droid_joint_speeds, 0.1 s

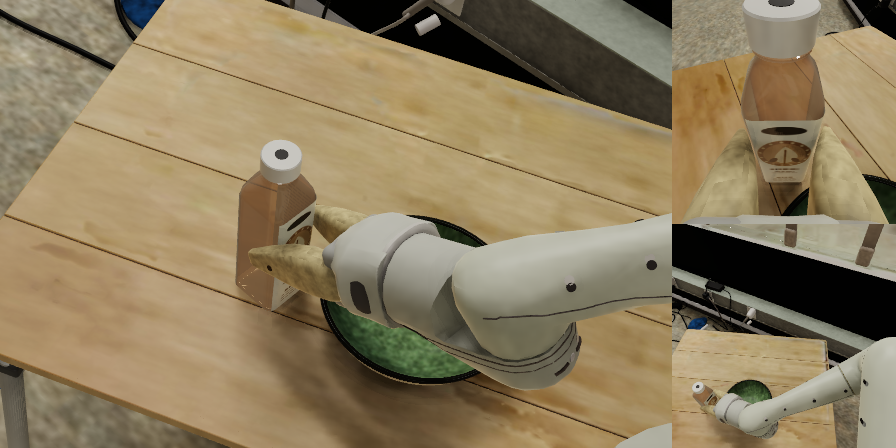R joints -11 56 77 123 33 -39 -75, 436 243 104, 47 74 -47, 85 -53 1, 67. Camera -151 168 853, 63 3 -78, 19 -98 11

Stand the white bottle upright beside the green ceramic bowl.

[0.01, -0.04, 0.01, 0.00, 0.05, 0.01, 0.00, 0.81]
